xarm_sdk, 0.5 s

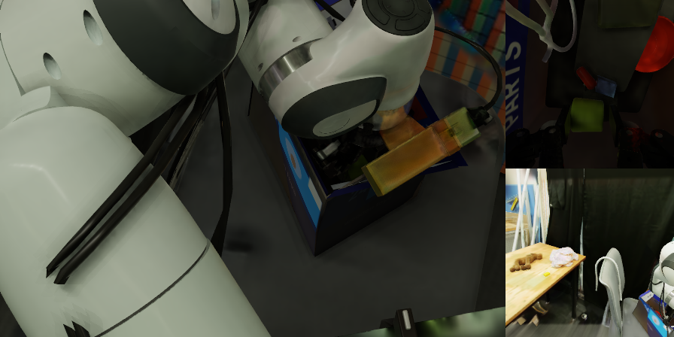R 461 -162 -256, -2 3 -100, 43 -90 -4, 43. Camera 0 23 810, 40 -5 -91, -14 -99 -1
arm.set_servo_cartesian([460.7, -162.3, -256.2, -177.7, 0.3, 25.3])
arm.set_gripper_position(415)

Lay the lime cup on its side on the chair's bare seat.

arm.set_servo_cartesian([461.0, -161.0, -253.2, -177.8, 0.2, 25.2])
arm.set_gripper_position(24)
